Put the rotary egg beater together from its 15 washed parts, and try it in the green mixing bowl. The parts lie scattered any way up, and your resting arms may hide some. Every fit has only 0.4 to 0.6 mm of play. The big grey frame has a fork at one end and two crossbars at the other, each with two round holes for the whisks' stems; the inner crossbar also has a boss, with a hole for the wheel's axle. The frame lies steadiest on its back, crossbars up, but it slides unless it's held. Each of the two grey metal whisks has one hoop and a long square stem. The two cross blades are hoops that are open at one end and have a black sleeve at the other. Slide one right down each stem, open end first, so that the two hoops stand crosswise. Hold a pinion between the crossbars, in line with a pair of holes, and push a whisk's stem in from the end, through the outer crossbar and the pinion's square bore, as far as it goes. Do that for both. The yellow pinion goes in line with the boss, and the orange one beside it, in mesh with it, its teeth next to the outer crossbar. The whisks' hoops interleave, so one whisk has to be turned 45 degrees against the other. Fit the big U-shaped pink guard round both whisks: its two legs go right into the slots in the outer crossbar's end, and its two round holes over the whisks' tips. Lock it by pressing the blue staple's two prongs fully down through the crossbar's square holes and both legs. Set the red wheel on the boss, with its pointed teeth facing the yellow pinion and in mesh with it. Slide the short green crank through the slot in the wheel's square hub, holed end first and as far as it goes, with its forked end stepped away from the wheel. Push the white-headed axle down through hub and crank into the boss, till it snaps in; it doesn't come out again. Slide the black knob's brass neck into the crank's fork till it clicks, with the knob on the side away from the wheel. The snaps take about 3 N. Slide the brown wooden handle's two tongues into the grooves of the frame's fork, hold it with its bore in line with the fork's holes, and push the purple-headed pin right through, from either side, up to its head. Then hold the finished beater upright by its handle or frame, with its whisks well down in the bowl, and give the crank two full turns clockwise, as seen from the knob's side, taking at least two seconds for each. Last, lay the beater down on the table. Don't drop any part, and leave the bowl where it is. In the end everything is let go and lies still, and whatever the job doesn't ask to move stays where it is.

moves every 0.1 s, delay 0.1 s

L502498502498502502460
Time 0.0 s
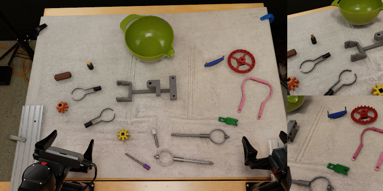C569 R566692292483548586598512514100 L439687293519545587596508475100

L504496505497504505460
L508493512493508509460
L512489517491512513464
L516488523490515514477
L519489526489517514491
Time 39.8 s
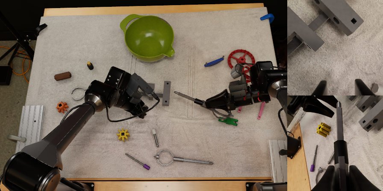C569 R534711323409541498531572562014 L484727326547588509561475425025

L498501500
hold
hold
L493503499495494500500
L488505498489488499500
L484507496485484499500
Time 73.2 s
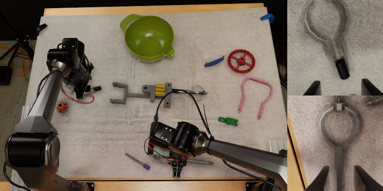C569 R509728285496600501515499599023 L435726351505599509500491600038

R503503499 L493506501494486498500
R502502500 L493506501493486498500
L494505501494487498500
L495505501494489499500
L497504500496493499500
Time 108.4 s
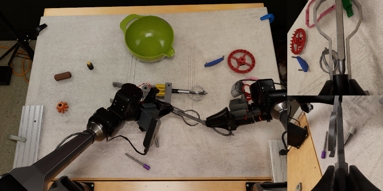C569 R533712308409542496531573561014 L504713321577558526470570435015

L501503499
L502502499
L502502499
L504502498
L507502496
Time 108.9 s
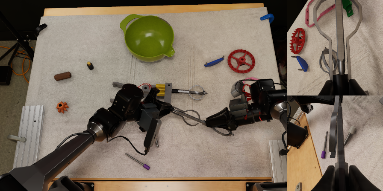C569 R533712308409542496531573561014 L504713321577558527470570435015

L508501495
L509500494500500501490
L510500494501498503490
L510499494502497504490
L507499496501497504490
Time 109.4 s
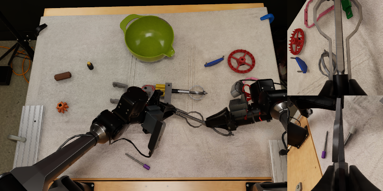C569 R533711308409542496531573561014 L507713319575560529469570435015

L506499496
L506499496
L506499496
L508499496
L509499495
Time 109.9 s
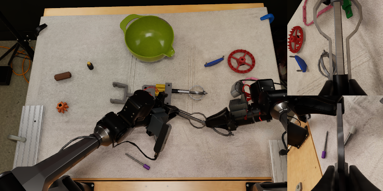C569 R533711308409542496531573561014 L509713318572562532469570435015

L509499495
L510500495
L510500495
L509500495
L510499496
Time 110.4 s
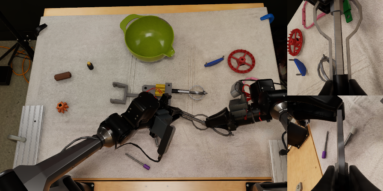C569 R533711308409542495530573561014 L512713316572562532468569435015

L511499495
L510499495
L510499495
L510499495
L510499495
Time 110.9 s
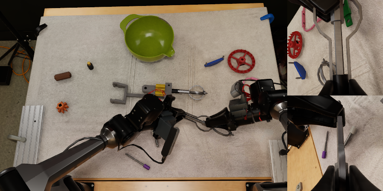C569 R533711308409542495530573561014 L514713315571562532468569435015

L510499495
L511499495
L510499495
L511499495
L511499495
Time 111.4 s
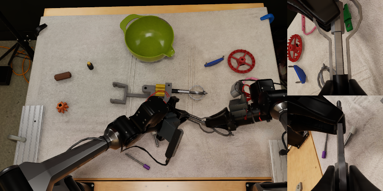C569 R533711308409542495530573561014 L517713314571563532468569435015

L510499495
L510499495
L511499495
L510499495
L510499495
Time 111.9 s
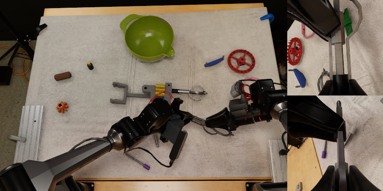C569 R533711308409542495531573561014 L519713313571563532468569435015

L511499494
L511499495
L511499494
L511499494
L510499495
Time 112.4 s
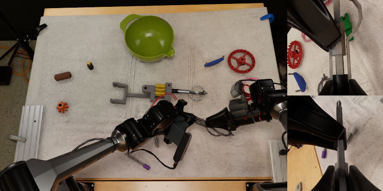C569 R533711308409542495531573561014 L522713311571563532468569435015

L510499494
L511499494
L510499494
L511499494
L511499494
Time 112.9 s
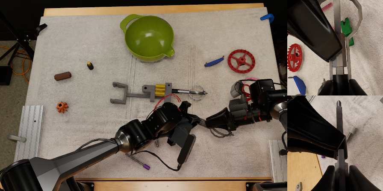C569 R533712308409542495531573561014 L525713310571563532468569435015

L511499494
L509499494
L506499496
L505499496
L505499496
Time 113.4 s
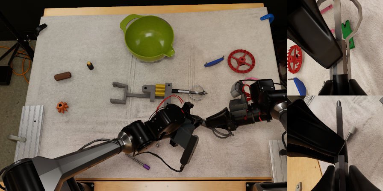C569 R533712308409542496531573561014 L526713310571563532468569435015

L505499496
L505499496
L505499496
L500500500500500500490
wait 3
L500500500500500500514
L499501500500500500512
L499501501500500500509
L495503505
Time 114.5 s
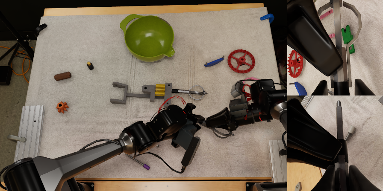C569 R533712308410542496531573561014 L528713308572562531468570436025

L489500504500497502500
L484496503500497502500
L473490501500496503500
L464486499499496504500
L457494510498492507500
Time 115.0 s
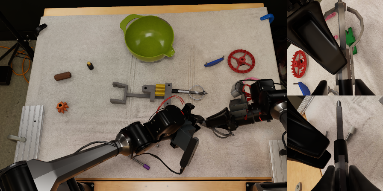C569 R533712308409542496531573561014 L526709307573561531469570436025

L454504523497488510500
L464510521497489509500
L466514525497488509500
L466514531497486510500
L464514535497484510500
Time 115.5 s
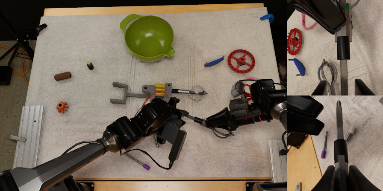C569 R533712308409542496531573561014 L514708312565567536470565430025

L461516537496483511500
L458520536495483512500
L458521533494483512500
L456521531493483512500
L454520530493483512500
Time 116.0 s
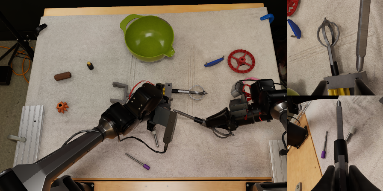C569 R533712308409542496531573561014 L503712325550575543477559423025

L454519528493484512500
L452519525493484512500
L450519523493484512500
L451518521493484512500
L449517519492484512500
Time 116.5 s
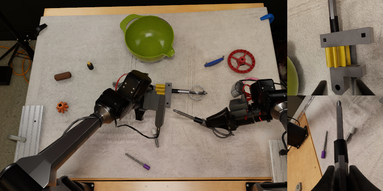C569 R533712308409542496531573561014 L489716335533583544486551415025

L448517517491484511500
L448516515491484511500
L447516512491484511500
L445516510491484511500
L447515508491485510500
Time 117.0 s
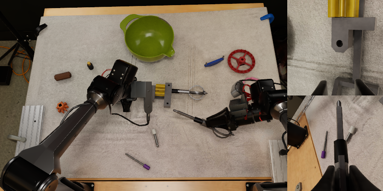C569 R533712308409542496531573561014 L474720342516590541497542409025

L445515505490485510500
L444514503489484510500
L446513501489485510500
L445513498488485510500
L444513495488485510500
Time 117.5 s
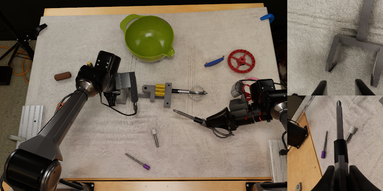C569 R533712308409542496531573561014 L457724346502595532510532406025

L446512494488485509500
L445511491488485509500
L445510489487485509500
L447509487487486509500
L447508484487486508500
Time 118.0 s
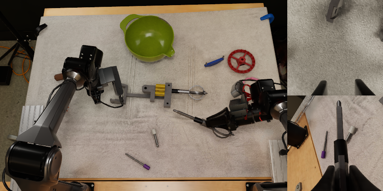C569 R533712308409542496531573561014 L440726346489597520525522406025

L447508481486486508500
L449507481486486507500
L453507479486487506500
L459505479488489505500
L464504480489491505500
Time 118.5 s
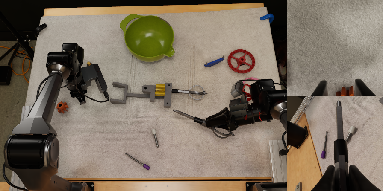C569 R533712308409542496531573561014 L424728342481598504539511409025

L469504481490492504500
L473504483491493504500
L479503484492495504500
L482503485492496503500
L482502485493496503500
